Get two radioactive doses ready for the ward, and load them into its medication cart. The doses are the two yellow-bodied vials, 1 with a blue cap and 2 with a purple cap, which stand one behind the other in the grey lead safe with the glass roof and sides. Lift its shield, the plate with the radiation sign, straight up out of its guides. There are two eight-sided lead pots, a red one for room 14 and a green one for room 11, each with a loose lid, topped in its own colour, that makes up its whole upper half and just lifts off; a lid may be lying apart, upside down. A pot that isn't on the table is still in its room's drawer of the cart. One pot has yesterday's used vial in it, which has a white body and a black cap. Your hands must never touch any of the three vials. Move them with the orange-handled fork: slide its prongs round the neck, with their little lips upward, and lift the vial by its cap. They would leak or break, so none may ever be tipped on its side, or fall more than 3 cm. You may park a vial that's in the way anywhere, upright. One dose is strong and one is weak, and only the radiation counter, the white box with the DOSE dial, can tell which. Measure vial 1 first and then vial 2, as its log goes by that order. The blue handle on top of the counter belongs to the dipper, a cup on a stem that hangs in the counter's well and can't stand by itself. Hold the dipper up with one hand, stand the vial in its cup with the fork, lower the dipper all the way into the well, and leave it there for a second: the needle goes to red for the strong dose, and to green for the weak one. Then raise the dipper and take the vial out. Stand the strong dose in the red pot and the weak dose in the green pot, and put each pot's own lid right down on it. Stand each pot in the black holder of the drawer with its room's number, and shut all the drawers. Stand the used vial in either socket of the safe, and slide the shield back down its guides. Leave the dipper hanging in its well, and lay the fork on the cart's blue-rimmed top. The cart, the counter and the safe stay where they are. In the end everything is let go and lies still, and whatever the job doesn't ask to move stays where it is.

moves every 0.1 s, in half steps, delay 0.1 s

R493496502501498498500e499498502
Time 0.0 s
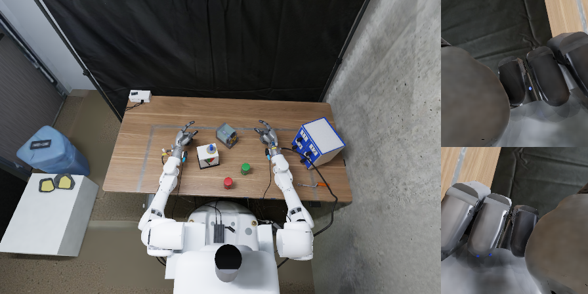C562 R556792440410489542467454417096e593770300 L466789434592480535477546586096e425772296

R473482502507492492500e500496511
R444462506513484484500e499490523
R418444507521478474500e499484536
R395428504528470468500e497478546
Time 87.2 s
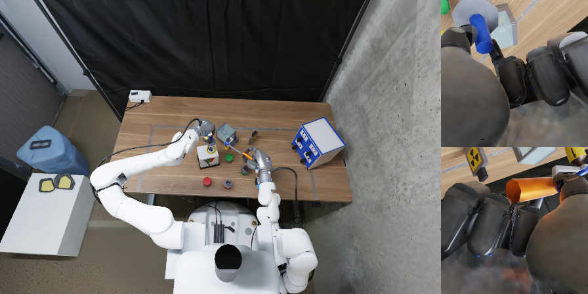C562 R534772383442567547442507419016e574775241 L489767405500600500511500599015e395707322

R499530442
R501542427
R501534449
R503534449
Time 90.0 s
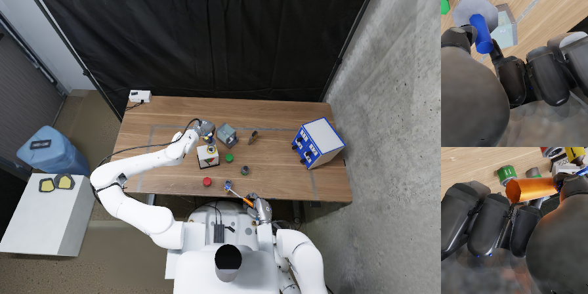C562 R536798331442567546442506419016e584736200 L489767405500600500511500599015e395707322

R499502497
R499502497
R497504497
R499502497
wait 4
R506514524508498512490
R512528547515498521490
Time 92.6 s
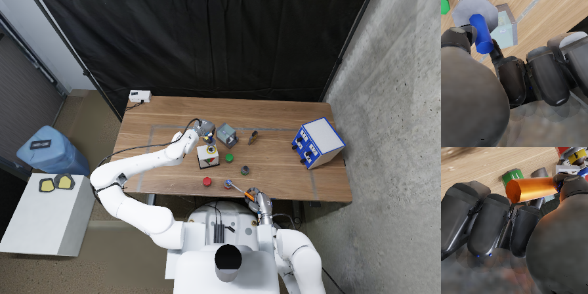C562 R539809343439563548444507418016e587750210 L489767405500600500511500599015e395707322

R494500504
R497508501
R500514500
R499514502
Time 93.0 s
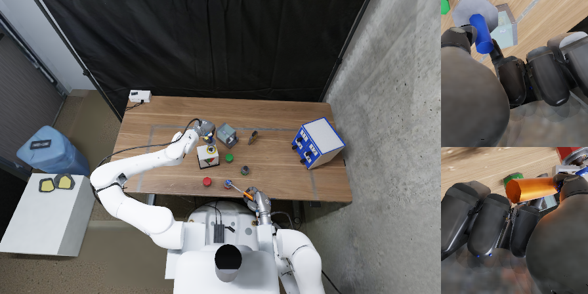C562 R538810343441567546443507418016e586750210 L489767405500600500511500599015e395707322

R499510502
R499504502
hold
hold
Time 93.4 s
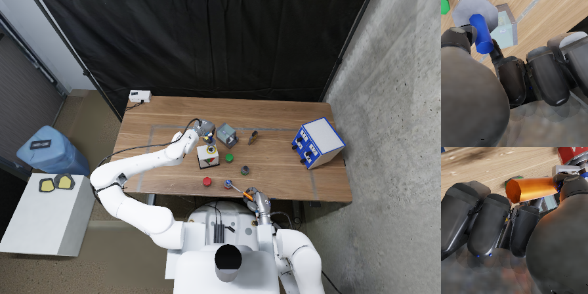C562 R538811343441567546443507418016e586751210 L489767405500600500511500599015e395707322

hold
R524500483
R548500465
R542506469
R547502478
R561490487
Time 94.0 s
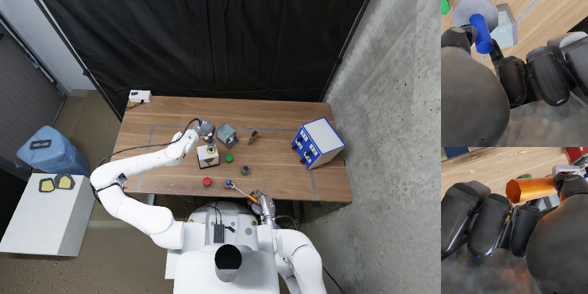C562 R544811339441566546443507418016e589747208 L489767405500600500511500599015e395707322

R550492492
R531486519501502498490
R525474546
R531464564
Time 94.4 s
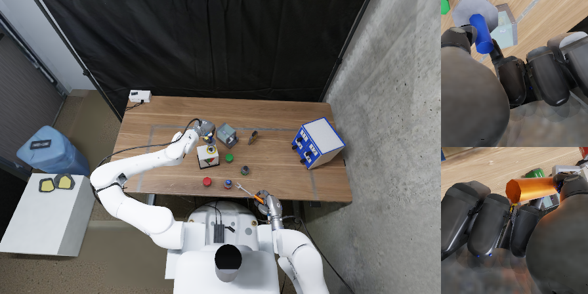C562 R552809340441566546442506418016e592744208 L489767405500600500511500599015e395707322

R531462570503504499490
R529462569
R528460571
R525466574503504499490
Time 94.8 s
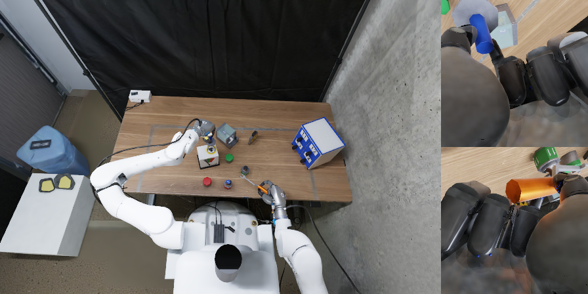C562 R558803352442567547441505419016e593750213 L489767405500600500511500599015e395707322

R519474578
R514474579
R507484580504504500490
R502494582
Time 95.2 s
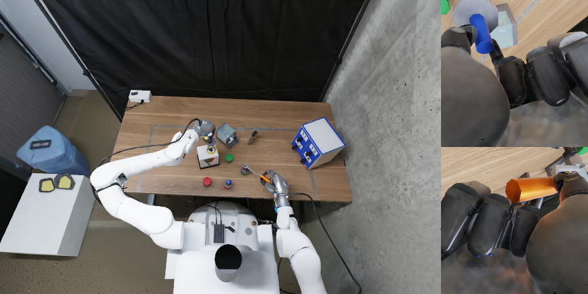C562 R561799366443567548439506421016e594758221 L489767405500600500511500599015e395707322

R494500581
R488506579502502501490
R481514576502504501490
R475518574
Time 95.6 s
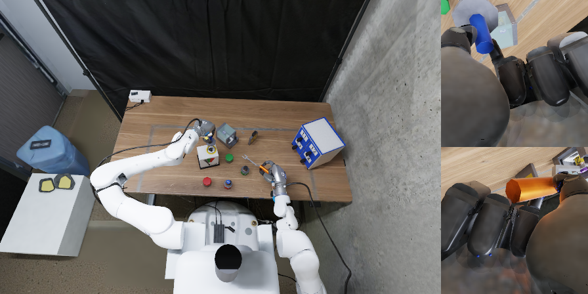C562 R560801381445567550438507422016e592767234 L489767405500600500511500599015e395707322

R474520572502502501490
R474524572502504501490
R472526571
R470524570
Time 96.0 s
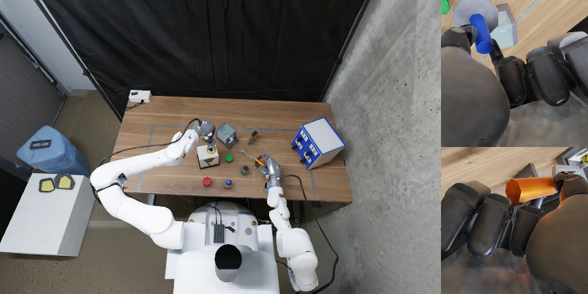C562 R556807394445566551436507423016e588774246 L489767405500600500511500599015e395707322

R469520569502502501490
R471518564
R463510556
R462502547
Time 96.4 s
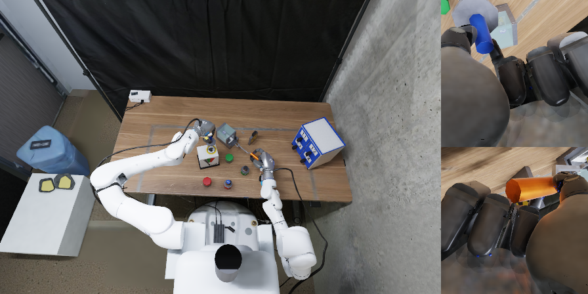C562 R551811404446566552435506424016e584778257 L489767405500600500511500599015e395707322

R461496539
R478496524
R482498519
R484500519
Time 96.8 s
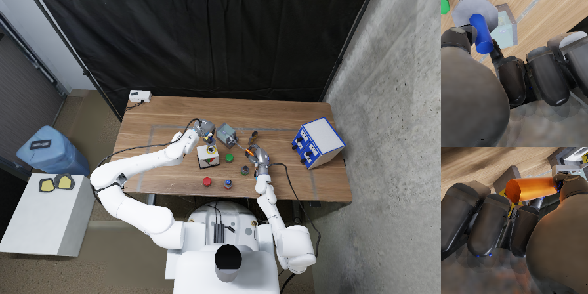C562 R544812412445566552435507424016e580779265 L489767405500600500511500599015e395707322

R482500519
R485498516
R489500513
R489500513
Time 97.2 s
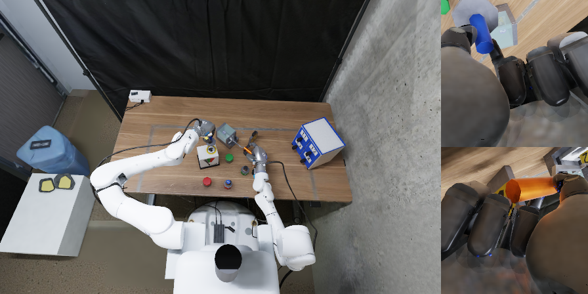C562 R541812414445566552435507424016e578780268 L489767405500600500511500599015e395707322

R489500513
R489500513
R493500508
R498500506
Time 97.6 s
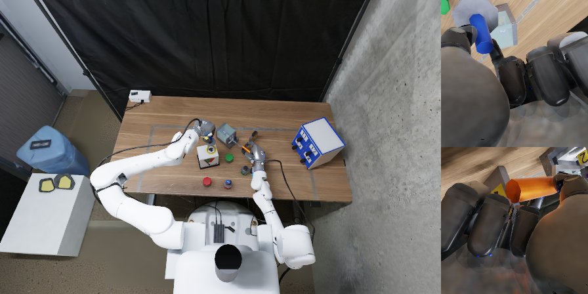C562 R539812417445566552435507424016e576780270 L489767405500600500511500599015e395707322

R499500502
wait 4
R486498514
R473498526
R467496530
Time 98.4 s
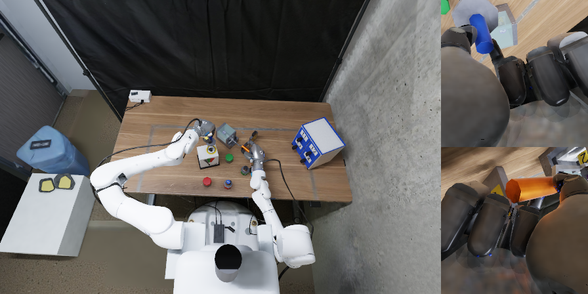C562 R537812418446566552435507424016e575780272 L489767405500600500511500599015e395707322

R471494530
R474496528
R475496527
R480498518
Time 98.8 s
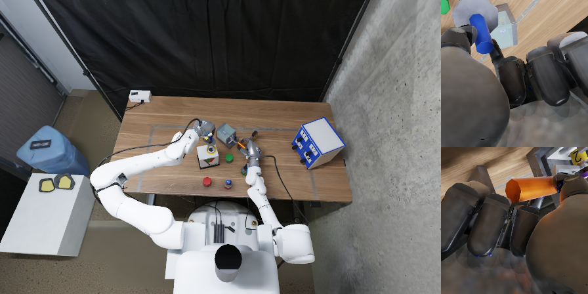C562 R531812424446566552435507424016e572780278 L489767405500600500511500599015e395707322

R490490509
R499484502
R500474500
R500468500
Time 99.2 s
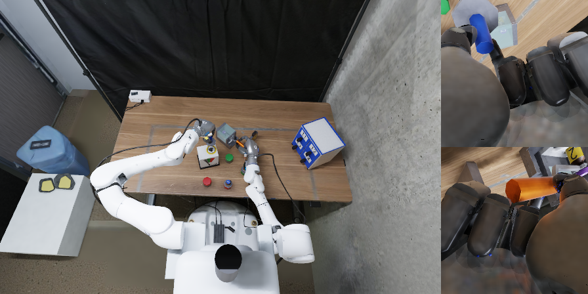C562 R530811425446566552435507424016e570780280 L489767405500600500511500599015e395707322

R500478500
R500490500
hold
hold
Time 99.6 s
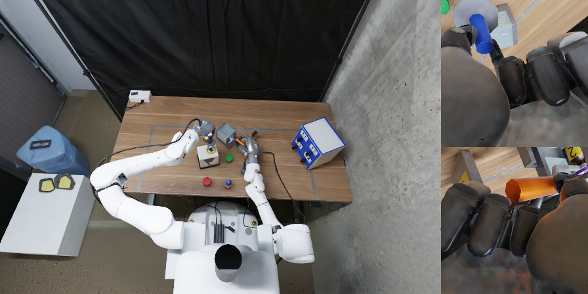C562 R530806425446565552435507424016e571780279 L489767405500600500511500599015e395707322

R524500477
R546500458
R544504464
R543506461
R546502454
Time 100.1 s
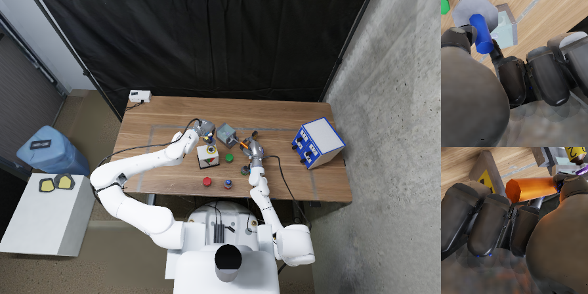C562 R536806420446566553435507424016e574780274 L489767405500600500511500599015e395707322

R541504462
R541506460
R546502454
R542502463
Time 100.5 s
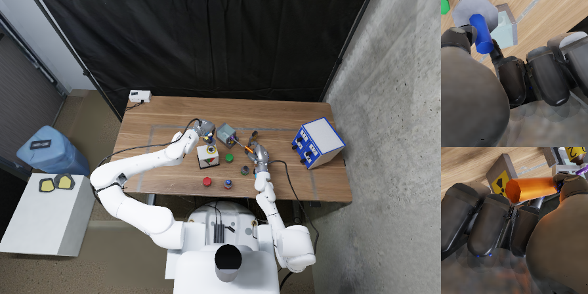C562 R544806412445565552435507424016e579779265 L489767405500600500511500599015e395707322

R536494456499494497490
R533478448500486500490
R512456459501476498490
R483444476499466497490
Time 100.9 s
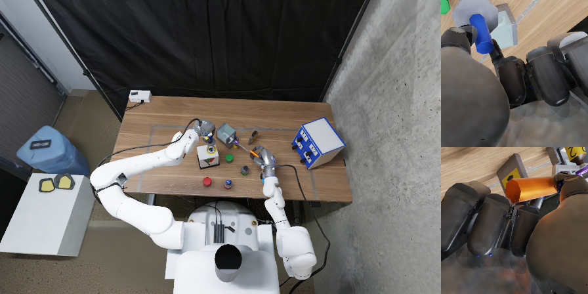C562 R550803404442565548441506420016e587777257 L489767405500600500511500599015e395707322

R461428489501462498490
R462424498503462497490
R460422499505462498490
R463422501505462498490
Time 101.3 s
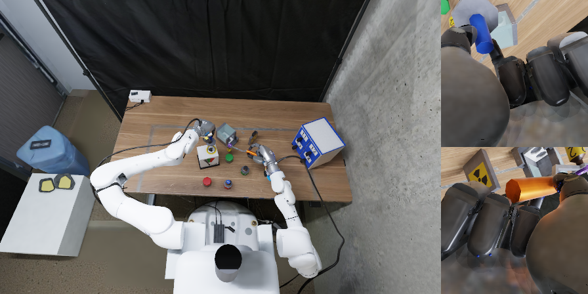C562 R542792400431566530464505407016e597774261 L489767405500600500511500599015e395707322

R461424500503462499490
R463424503503462499490
R480450507503478497490
R498476510503494497490
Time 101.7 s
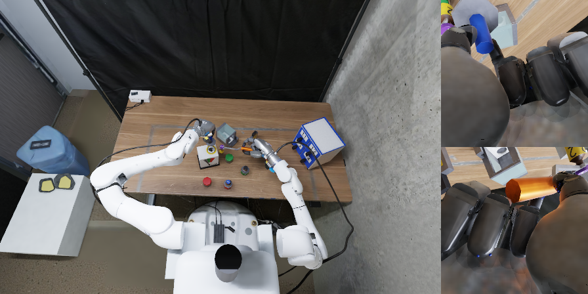C562 R533779399426566512489506401016e603771271 L489767405500600500511500599015e395707322

R503498503
hold
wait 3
R473510502504500512490
R445520504508500524490
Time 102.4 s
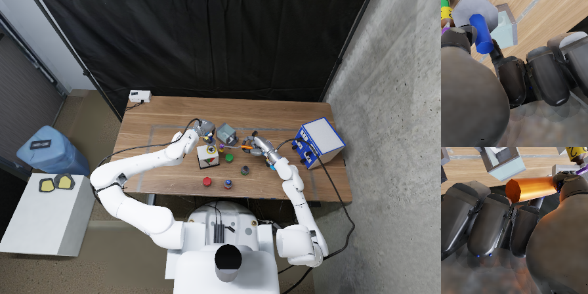C562 R533777400425565512490507401016e603771273 L489767405500600500511500599015e395707322

R455522500502500518490
R459522501499500514490
R459516506502500516490
R460520504501500513490
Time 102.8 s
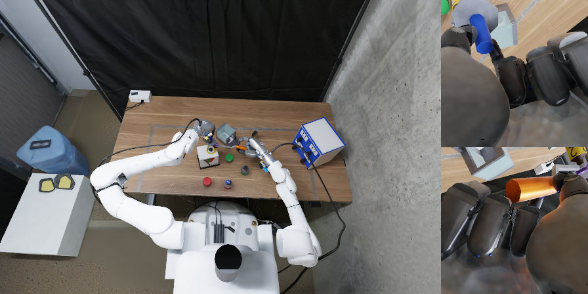C562 R524781400418555514489509401016e598774273 L489767405500600500511500599015e395707322

R481514503
R493506502
R498504499
R498506499
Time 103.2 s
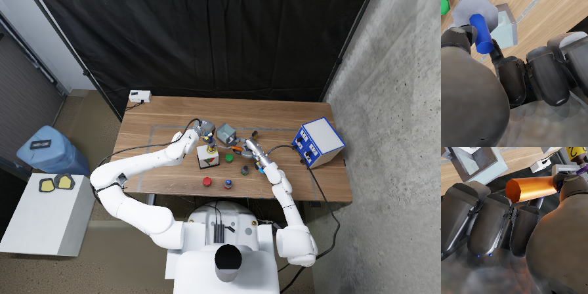C562 R521783401416552514489508401016e595775274 L489767405500600500511500599015e395707322

R503506499
R504506500
R507504498
R509504499
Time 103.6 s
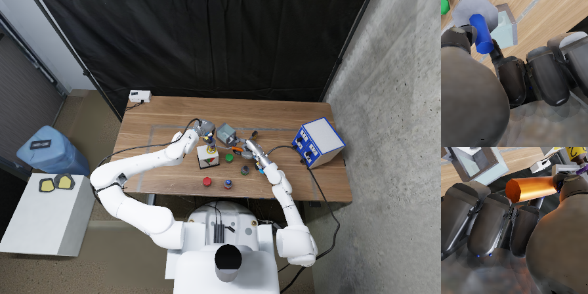C562 R521784401416552514489509401016e594775274 L489767405500600500511500599015e395707322

R502500501498500493490
R495494502499500487490
R485482500498500482490
R481480499499498480490
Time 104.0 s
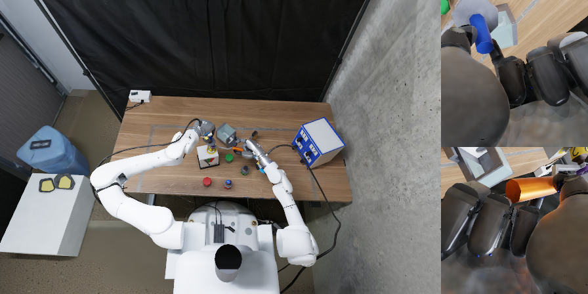C562 R521785401419558514489508401016e595775274 L489767405500600500511500599015e395707322

R483488500500498485490
R489500502500500489490
R494504500500500494490
R494500498
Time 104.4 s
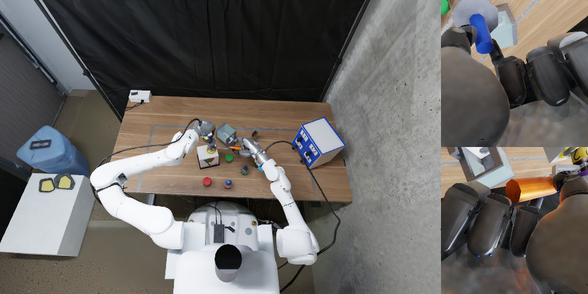C562 R519784401425565513490508401016e596774276 L489767405500600500511500599015e395707322

hold
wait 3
R529500496
R559500493
R558504495
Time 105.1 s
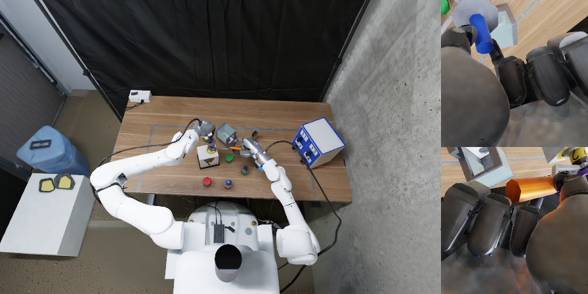C562 R521783400425565512491509401016e598774275 L489767405500600500511500599015e395707322

R560508489
R567506483498504499490
R568508486498506499490
R563506475498510499490
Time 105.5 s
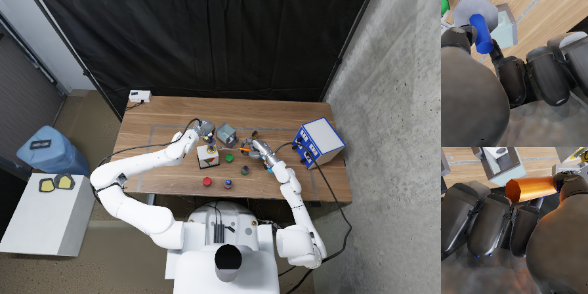C562 R532783399426566513490509401016e602772271 L489767405500600500511500599015e395707322

R565504465500512500490
R569506460500514500490
R548508470498510499490
R548506470498512499490 L501510498
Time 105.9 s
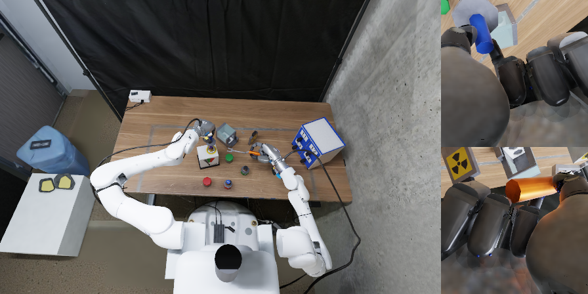C562 R544783394427566519482509402016e605770261 L489767405500600500511500599015e395707322

R557502464499514502490 L501520498
R569504460499516502490 L500528496
R548508470497510501490 L500522496
R547508467497512501490 L499524497
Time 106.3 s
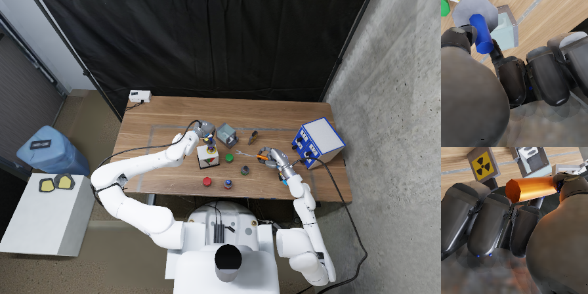C562 R556783387429566526473509404016e605767250 L489769405500600501511499599015e395709322

R556508462500514500490 L499530497
R567510455500516500490 L499536497
R547512467497512501490 L501528498
R540522464497512501490 L501528498
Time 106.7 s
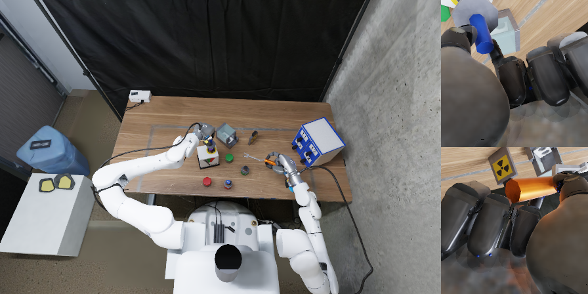C562 R566784381432566532465509407016e604764240 L488774405500600501510499599015e395711322

R539530455500516500490 L501530498
R547542445497518501490 L501534496
R531532459497512501490 L501526496
R516542463497512501490 L499524497
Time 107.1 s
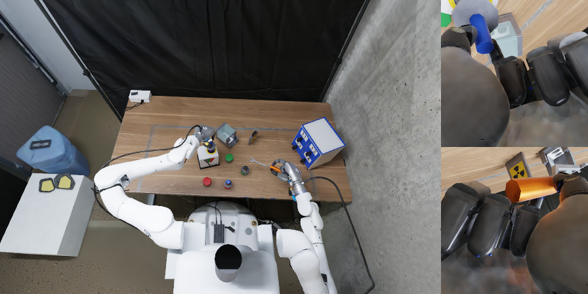C562 R573788374434565538457509410016e601761231 L489778405500600501511499599015e396712322

R507554460499514502490 L501526498
R504570450497516503490 L501530498
R502552462497510501490 L501522498
R495548468497508501490 L501518498
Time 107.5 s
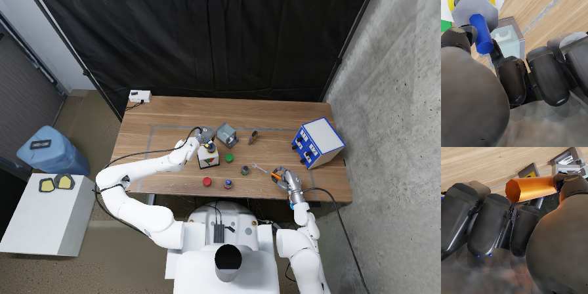C562 R575798366439566544449509415016e594759223 L489783405500600501510499599015e396714323

R491544473499508502490 L501514498
R489548472497508503490 L501514498
R492540477497506501490 L501512498
R493530480 L501510498
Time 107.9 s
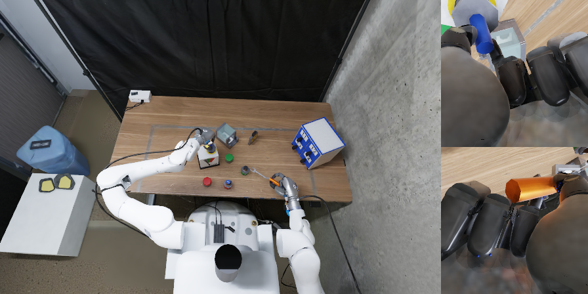C562 R574806362441566546445509417016e590759220 L488785405500600501510499599015e396715323

R493524484499504502490 L501508498
R496520488 L501508498
R498512493 L503510499
R500506496 L502510501
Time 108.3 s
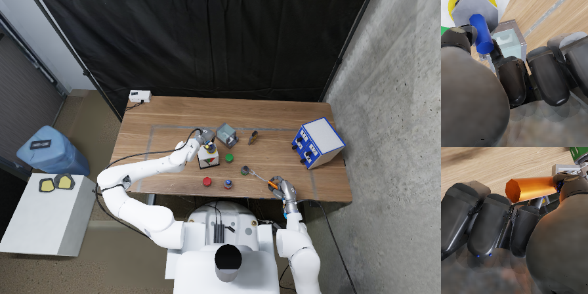C562 R573810360441566547443508418016e588759219 L489786405500600501510499599015e397716323

R501502498 L500512500
L500514500
L501516498
L501518498
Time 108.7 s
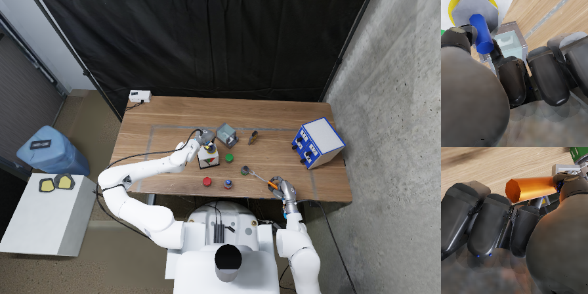C562 R573810359441566547443508418016e588759219 L489788405500600500510500599015e397716323

L501512498
L500506500
L500504500
L501504498
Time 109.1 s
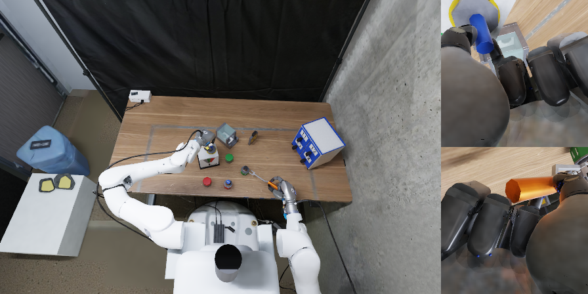C562 R573810359441566547443508418016e588759219 L489789405500600501511499599015e397717323

L501504498
L501504498
L499504497
L499504497
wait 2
R485500511
R469502520
R461496528
R463494529
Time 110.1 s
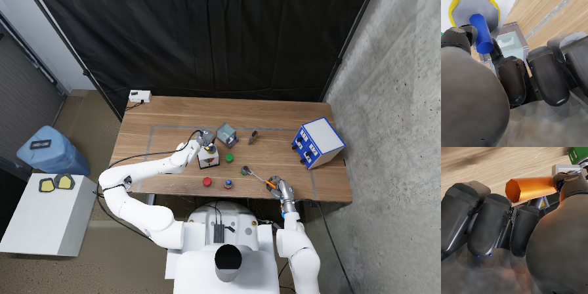C562 R571812360442566547443508418016e587760220 L489789405500600501511499599015e397717323

R468494526
R466494526
R478486517
R490476509
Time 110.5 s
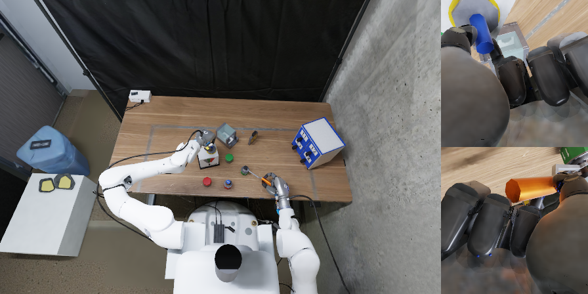C562 R564811365442566547443508418016e584763222 L489789405500600501511499599015e397717323

R499464504
R502456501
R502450501
R500450500
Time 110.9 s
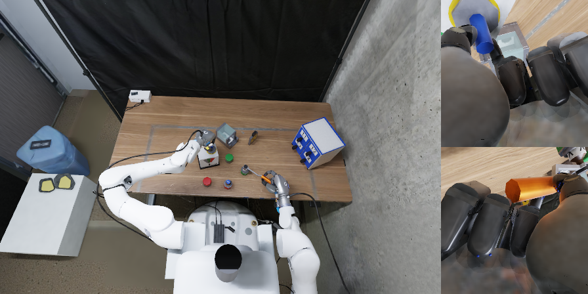C562 R563805366441566547443508418016e584762221 L489789405500600501511499599015e397717323

R500468500
R500486500
hold
hold
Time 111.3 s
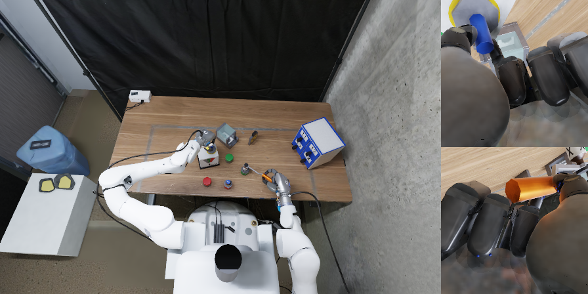C562 R563799366441566547443508418016e583762221 L489789405500600501511499599015e397717323

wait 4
R492490527500504500490
R483480554
R474466572502504501490
R481472553
R479480554504502501490
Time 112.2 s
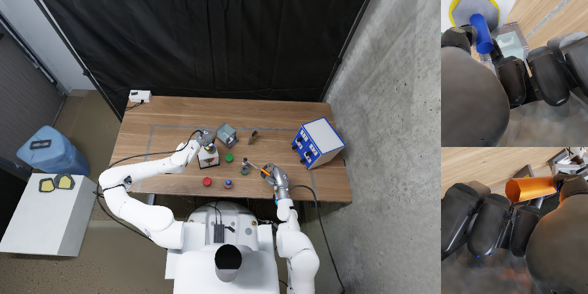C562 R561797375443567548440507420016e581766227 L489789405500600501511499599015e397717323

R479492565502504501490
R475490576502504501490
R480488552
R480504550502502501490
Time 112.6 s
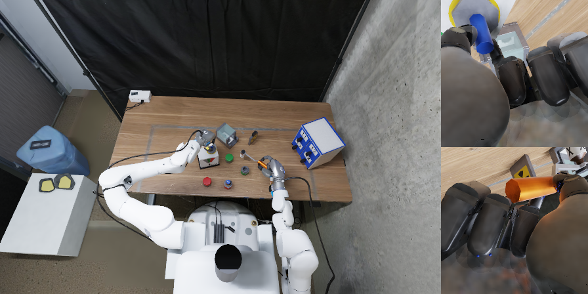C562 R558796386444566550438507422016e579772236 L489789405500600501511499599015e397717323

R482526557500504500490
R478532569499506502490
R484516547
R481516544
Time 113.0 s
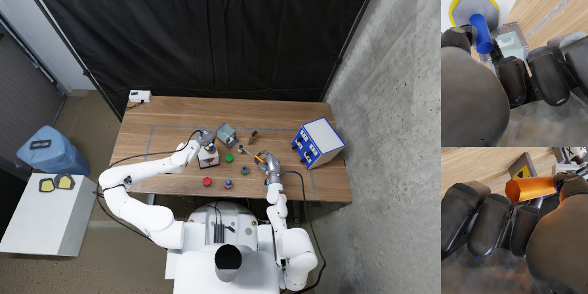C562 R555800396445566551436506424016e576776246 L489789405500600501511499599015e397717323

R480524546503502499490
R478528545
R480520540
R489510523
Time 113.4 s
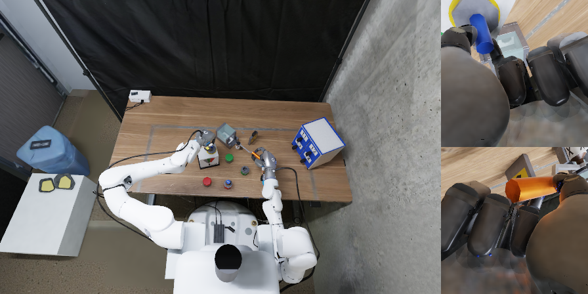C562 R552805404446566553435507425016e574779253 L489789405500600501511499599015e397717323

R486500518
R483500517
R480500518
R485500516
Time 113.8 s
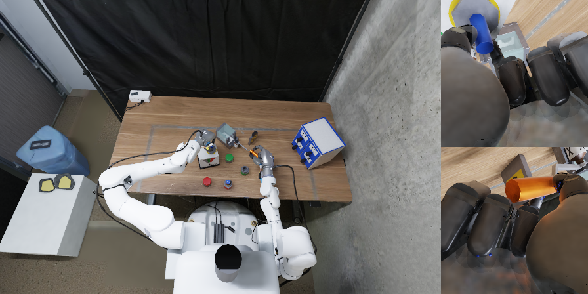C562 R549806407446566553435507424016e572779257 L489789405500600501511499599015e397717323

R486500514
R488500515
R487500512
R489500513
